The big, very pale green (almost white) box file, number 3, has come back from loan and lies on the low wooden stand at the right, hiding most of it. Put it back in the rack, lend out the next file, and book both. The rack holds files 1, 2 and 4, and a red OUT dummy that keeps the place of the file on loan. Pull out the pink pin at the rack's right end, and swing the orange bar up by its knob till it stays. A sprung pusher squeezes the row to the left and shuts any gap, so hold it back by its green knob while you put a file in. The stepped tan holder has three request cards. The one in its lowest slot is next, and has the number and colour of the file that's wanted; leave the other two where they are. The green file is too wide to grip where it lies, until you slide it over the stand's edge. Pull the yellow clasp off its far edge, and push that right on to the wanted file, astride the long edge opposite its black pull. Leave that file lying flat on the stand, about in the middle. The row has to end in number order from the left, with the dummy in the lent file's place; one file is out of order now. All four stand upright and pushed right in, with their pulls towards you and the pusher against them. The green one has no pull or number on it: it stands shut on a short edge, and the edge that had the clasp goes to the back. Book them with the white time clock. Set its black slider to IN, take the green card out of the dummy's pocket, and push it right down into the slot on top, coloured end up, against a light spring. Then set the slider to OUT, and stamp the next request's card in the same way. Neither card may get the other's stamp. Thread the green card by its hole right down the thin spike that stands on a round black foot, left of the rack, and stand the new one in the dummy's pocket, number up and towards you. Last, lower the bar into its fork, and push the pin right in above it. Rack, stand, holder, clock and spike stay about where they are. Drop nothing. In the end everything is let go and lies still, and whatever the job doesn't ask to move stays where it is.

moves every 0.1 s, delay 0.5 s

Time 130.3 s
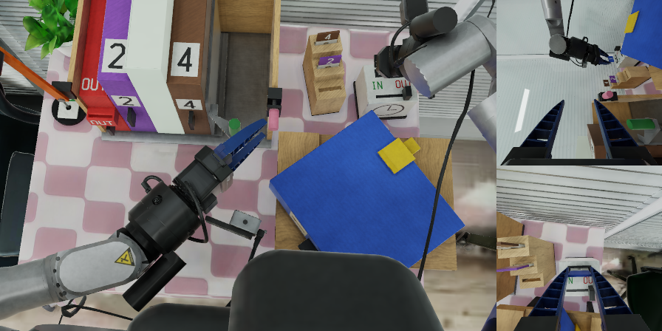C576 R569739363497591542600500507042e598670275 L503696315571501570500600499058e393686242

R486469484505504508500
R481470476508507513500
R476471466511510518500
R470468460514512522500e532515451
R467470458514511526500e527520446
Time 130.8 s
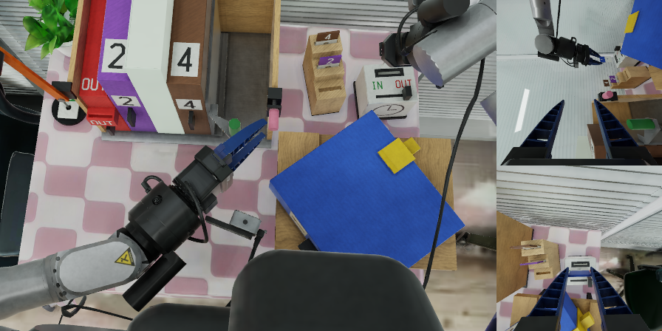C576 R568726361497591542600501505042e603666273 L503696315571501570500600499058e393686242

R462473458514510529500
R462479463512509531500
R458483467510506533500
R458488473509504534500
R456491477508503535500
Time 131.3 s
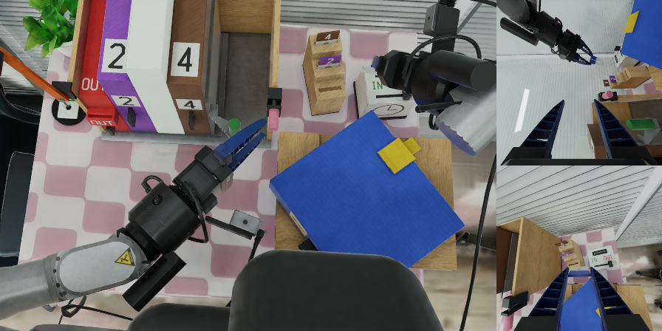C576 R556710347478577560593535489042e614668258 L503696315571501570500600499058e393686242

R457495479507502535500
R456495481507501536500
R462498484505501532500
R468501487504501528500
R482501492502501515500
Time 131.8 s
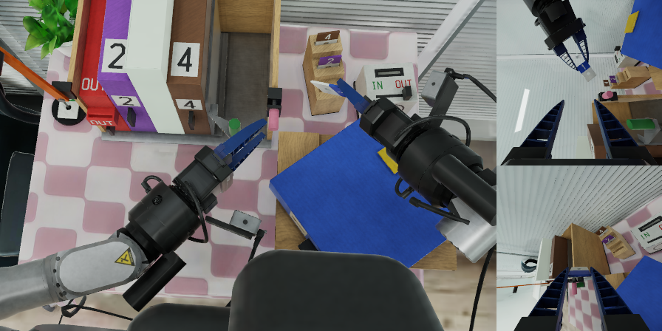C576 R535699331450541576555583491042e616686232 L503696315571501570500600499058e393686242

R494505497499501504500
hold
Re504498502
Re505498502
hold
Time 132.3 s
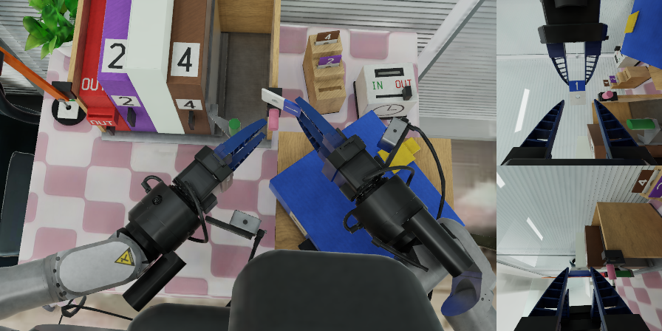C576 R516695322439501580502600501042e599704212 L503696315571501570500600499058e393686242

hold
hold
L506500506
L512500512
L515500515
